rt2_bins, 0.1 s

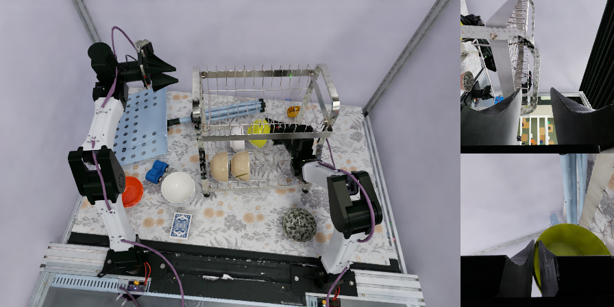R 508 -106 171, 91 35 -21, -27 13 -95, 8. L 462 209 410, 27 -96 2, 4 4 100, 37. Camera -123 6 954, 52 2 -85, 8 -100 2

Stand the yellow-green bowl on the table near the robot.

0 128 128 128 128 128 128 255 128 128 129 128 127 128 144
